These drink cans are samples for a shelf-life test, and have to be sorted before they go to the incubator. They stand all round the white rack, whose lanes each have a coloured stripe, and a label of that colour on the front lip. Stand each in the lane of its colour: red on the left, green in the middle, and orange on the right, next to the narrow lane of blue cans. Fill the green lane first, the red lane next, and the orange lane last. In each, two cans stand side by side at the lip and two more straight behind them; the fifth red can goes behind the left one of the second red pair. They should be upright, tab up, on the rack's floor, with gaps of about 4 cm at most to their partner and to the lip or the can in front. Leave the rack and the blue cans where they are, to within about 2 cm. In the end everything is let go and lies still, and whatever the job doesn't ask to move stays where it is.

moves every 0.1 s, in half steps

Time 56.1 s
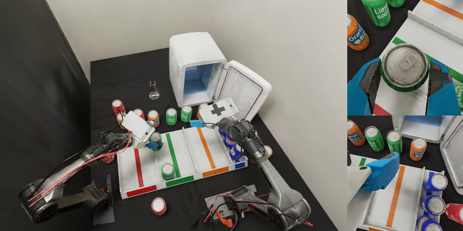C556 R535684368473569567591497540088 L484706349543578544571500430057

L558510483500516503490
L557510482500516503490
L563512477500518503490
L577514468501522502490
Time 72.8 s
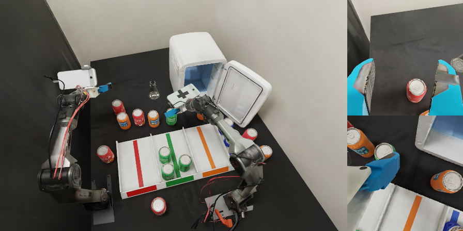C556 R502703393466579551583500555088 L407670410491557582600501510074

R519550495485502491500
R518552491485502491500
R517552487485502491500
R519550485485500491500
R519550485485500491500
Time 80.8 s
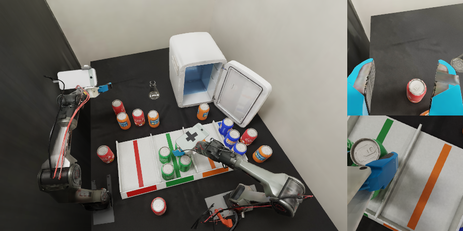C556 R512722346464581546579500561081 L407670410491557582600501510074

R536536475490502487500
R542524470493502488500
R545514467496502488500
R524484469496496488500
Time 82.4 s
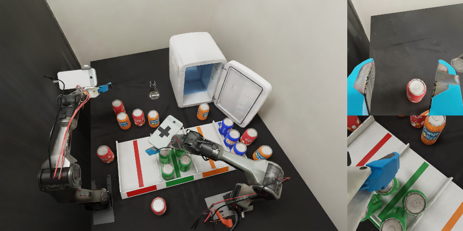C556 R476702341447576538559501580088 L407670410491557582600501510074

R432556477493484488500
R433558479494484489500
R432560477494484489500
R434562477494484489500
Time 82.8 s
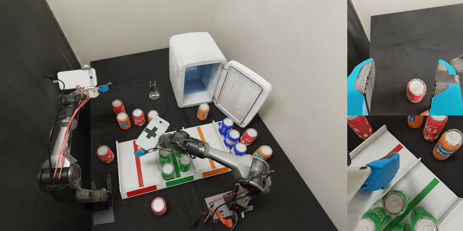C556 R461702339442574534552501586088 L407670410491557582600501510074

R433560479494484489500
R431556480495484491500
R428554480497484492500
R455556482495490491500
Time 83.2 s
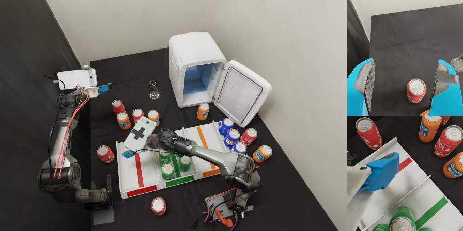C556 R447702337437572531544501590088 L407670410491557582600501510074

R455556482495490491500
R448556482495488491500
R438554482497488492500
R458558482497490490500
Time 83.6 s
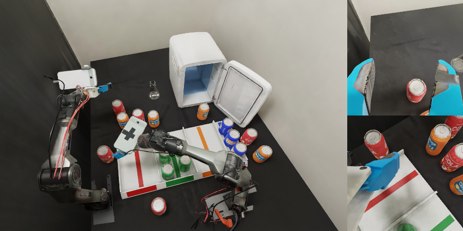C556 R436701336433569528539501592088 L407670410491557582600501510074

R467560483497492490500
R471560485497492490500
R472560486497492490500
R477562487496492488500
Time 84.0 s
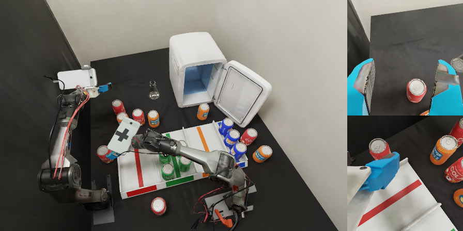C556 R429700335430566527536500593088 L407670410491557582600501510074

R485564487496494488500
R492564486495496486500
R495566486495496486500
R496566488495496486500
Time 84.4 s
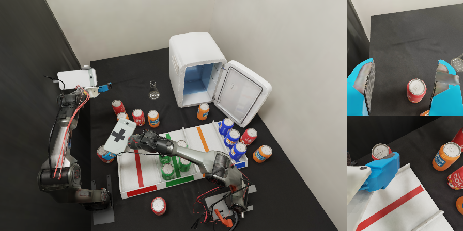C556 R425700335429565526534499594088 L407670410491557582600501510074

R496568488495496486500
R496568488495496486500
R501566489493496485500
R505566491493498485500
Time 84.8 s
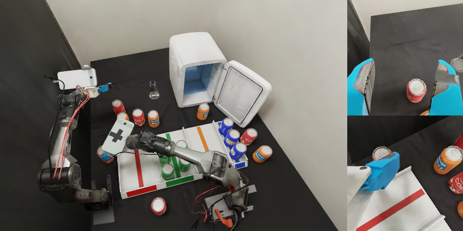C556 R422700335427564526533499594088 L407670410491557582600501510074

R510566490493498485500
R514570489492498483500
R517574489492498483500
R517572489492498483500
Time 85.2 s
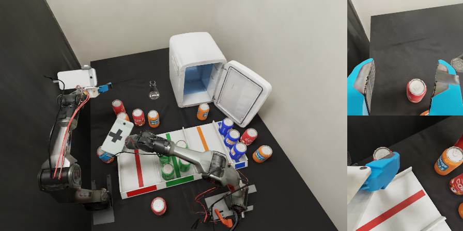C556 R422701334428565525532500595088 L407670410491557582600501510074

R515564491493498485500
R514548492496500488500
R509528495498500494500
R504510499
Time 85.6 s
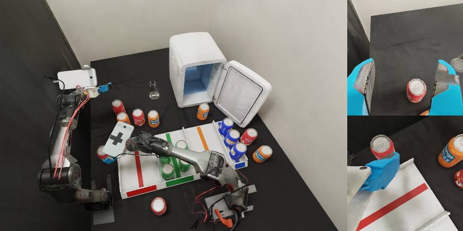C556 R424709333432570522532500595088 L407670410491557582600501510074

hold
R497492502
R497490502
R497490502
R497492502
R497492502
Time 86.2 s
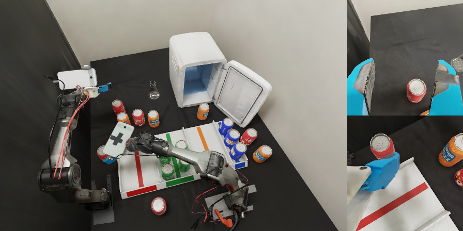C556 R424709333432570523532500595088 L407670410491557582600501510074

R498494501
R500494500
R500496500
R500496500
R482510506
R466522511500500503500
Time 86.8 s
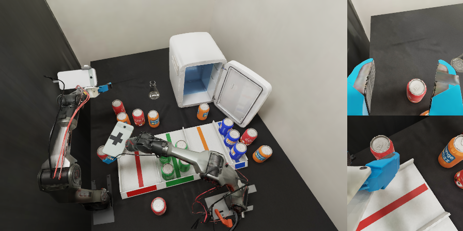C556 R423709333431569523532500595088 L407670410491557582600501510074

R454536516
R452552517
R454558516
R455558514
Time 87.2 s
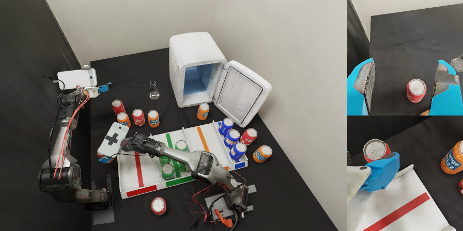C556 R416716336431569523532500595088 L407670410491557582600501510074

R460550511
R466544509
R474536505
R481530505
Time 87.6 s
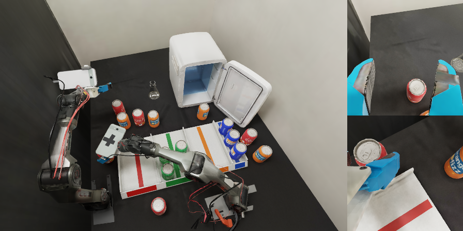C556 R411722338431569523532500595088 L407670410491557582600501510074

R485522504499500498500
R487518503
R492514499499500498460
R500516497499500496460
